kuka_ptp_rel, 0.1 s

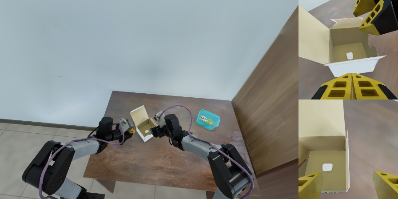R joints 33 105 59 8 -6 -4, 401 -30 84, 60 52 -62, 65 -76 -1, 64. L joints -16 92 36 23 36 21, 345 108 90, 48 -76 -44, -84 -54 1, 0. Camera -46 0 864, 64 3 -77, 8 -100 3

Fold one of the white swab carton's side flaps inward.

R: PTP_REL {A1 0.06, A2 0.03, A3 -0.01, A4 0.02, A5 0.06, A6 0.04}
R: GRIP(63.0)
L: PTP_REL {A1 -0.01, A2 -0.07, A3 0.02, A4 -0.09, A5 -0.09, A6 -0.01}
